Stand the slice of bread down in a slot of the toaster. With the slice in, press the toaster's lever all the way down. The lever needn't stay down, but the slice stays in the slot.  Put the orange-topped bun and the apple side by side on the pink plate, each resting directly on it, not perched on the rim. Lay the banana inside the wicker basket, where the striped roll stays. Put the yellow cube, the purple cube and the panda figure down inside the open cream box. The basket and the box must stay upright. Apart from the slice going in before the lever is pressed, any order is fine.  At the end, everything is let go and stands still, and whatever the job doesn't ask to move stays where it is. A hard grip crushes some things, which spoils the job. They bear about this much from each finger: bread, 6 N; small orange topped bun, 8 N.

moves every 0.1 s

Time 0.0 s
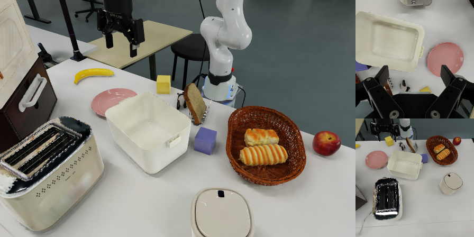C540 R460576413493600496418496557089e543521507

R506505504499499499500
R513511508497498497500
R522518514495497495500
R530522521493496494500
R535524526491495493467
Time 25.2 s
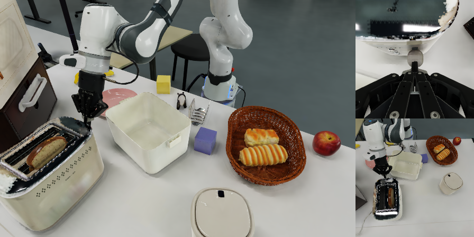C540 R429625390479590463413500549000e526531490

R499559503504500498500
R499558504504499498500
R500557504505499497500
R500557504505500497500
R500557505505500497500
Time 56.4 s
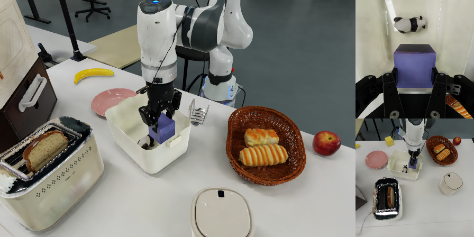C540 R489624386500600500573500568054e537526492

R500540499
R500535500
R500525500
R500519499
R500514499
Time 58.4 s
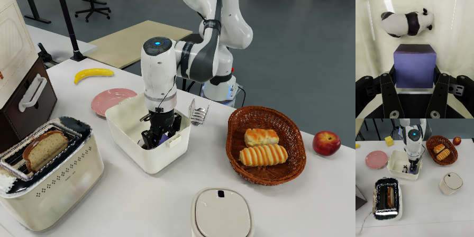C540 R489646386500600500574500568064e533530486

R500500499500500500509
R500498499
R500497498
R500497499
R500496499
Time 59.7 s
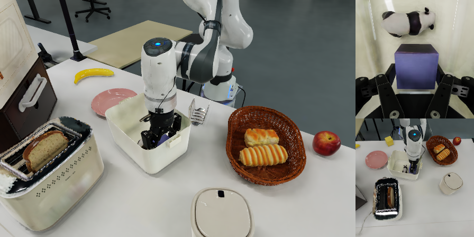C540 R489646385500600499574501567069e534530486

R501499502
R501499502
R501499502
R500499502
R500500502
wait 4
R500483500
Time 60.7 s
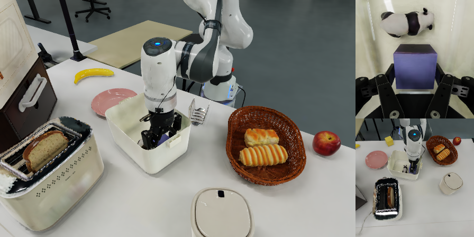C540 R489645386500600500574500567069e534530486

R500467500
R500446500
R500433500
R500427500
R500426500
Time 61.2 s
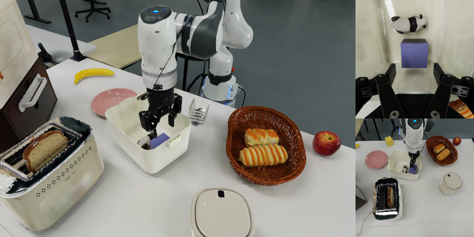C540 R489624386501600500574500567069e538526492

R508431500500493500500
R515435501500488500500
R526454502500486500500
R534471503500487500500
R540490504500487500500
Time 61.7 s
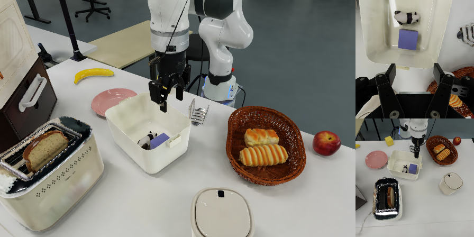C540 R498602387501600499563500577069e544523498

R543502506500488500500
R544511509500488501500
R544516510500488501500
R543518510499488501500
R541520508498488502500
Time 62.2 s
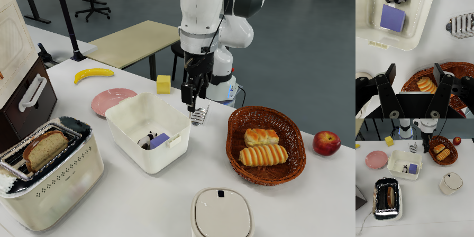C540 R516604389502600502550497587069e549521502

R539522507497488502500
R539524507497489502500
R538525507497489502500
R538526507497489502500
R538526506497488502500
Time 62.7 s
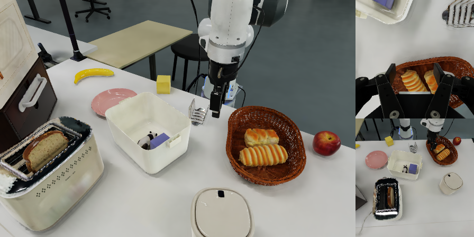C540 R533612392502600503536497593069e554520506

R538527506496488501500
R538527506496488501500
R537527506497488501500
R537526506497488502500
R537526505497488501500
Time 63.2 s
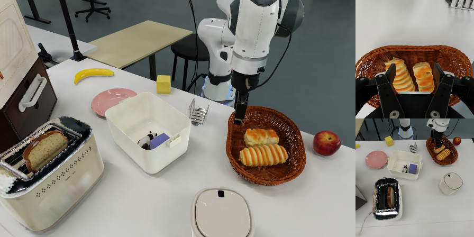C540 R549621395502600503520497598069e557519508

R538526504496488501500
R537526504496488501500
R535525504496489501500
R531523504497490501500
R526519502497492501500
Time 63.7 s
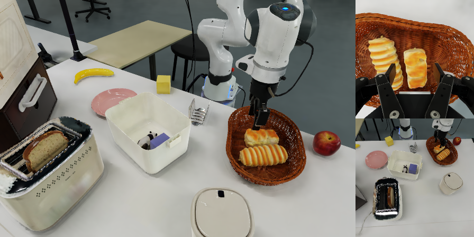C540 R564629397501600503506497600069e559519508

R521517500497493501500
R516515498497494500500
R513514497497495500500
R511513496497496500500
R508511495497497500500
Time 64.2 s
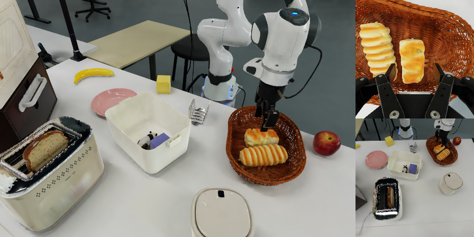C540 R570632399501600502499498600069e560519508

R508511495497497500500
R508511495497497500500
R509512495497497500500
R510512495498497500500
R507511494498498500500
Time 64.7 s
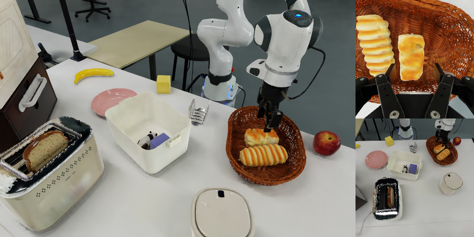C540 R573633400501600502496498600069e560519508

R504510493
R502509492
R501508492
R501508492
R500507494
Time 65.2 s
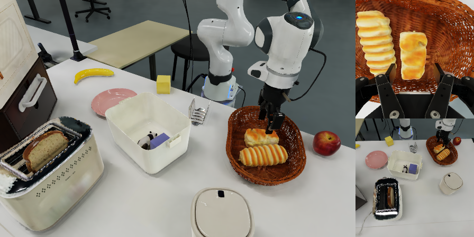C540 R574634399501600501496499600069e560520507

R499505497
R497502498
R496500499
R497499500
R498499500
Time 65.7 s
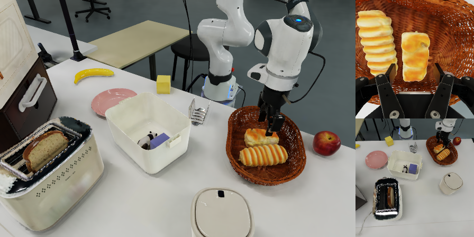C540 R574636398501600500495500600069e560520506

hold
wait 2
R500506501
R500513501
R500521501
R501526500
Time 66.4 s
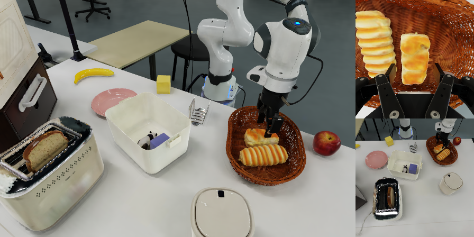C540 R574638398500600500494500600069e560520506

R501525500
R501523499
R501518499
R501514499
R501511499
